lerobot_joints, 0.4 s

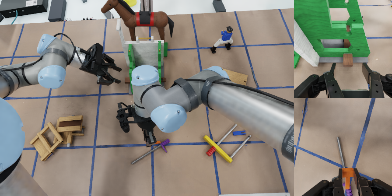R joints 118 -70 107 -107 -78 -79, 317 12 64, -41 3 -91, 88 27 -38, 25. L joints -83 -121 -102 -56 46 103, 608 135 70, -2 -71 -70, -100 3 1, 56. Camera 175 -20 791, 40 4 -91, -2 -100 -5
{"right_j1.pos": 118.5, "right_j2.pos": -70.3, "right_j3.pos": 107.4, "right_j4.pos": -107.3, "right_j5.pos": -78.0, "right_j6.pos": -78.8, "right_grip.pos": 29, "left_j1.pos": -82.5, "left_j2.pos": -120.6, "left_j3.pos": -102.5, "left_j4.pos": -56.3, "left_j5.pos": 45.5, "left_j6.pos": 102.7, "left_grip.pos": 64}

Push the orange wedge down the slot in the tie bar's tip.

{"right_j1.pos": 93.5, "right_j2.pos": -64.9, "right_j3.pos": 99.0, "right_j4.pos": -88.8, "right_j5.pos": -55.6, "right_j6.pos": -110.3, "right_grip.pos": 0, "left_j1.pos": -82.5, "left_j2.pos": -120.6, "left_j3.pos": -102.5, "left_j4.pos": -56.3, "left_j5.pos": 45.5, "left_j6.pos": 102.7, "left_grip.pos": 64}
